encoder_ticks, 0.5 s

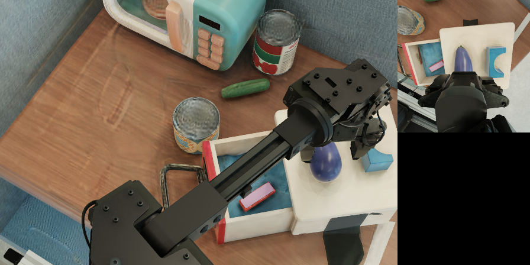R joints -16 15 -7 3 81 -56, 345 -94 162, -2 1 -100, 60 -80 -2, 48. Camera 4 -131 853, 36 23 -90, 54 -84 0
1865,2222,1967,2085,2967,1411,48

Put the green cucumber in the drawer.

1920,2247,1871,2109,3036,1697,42
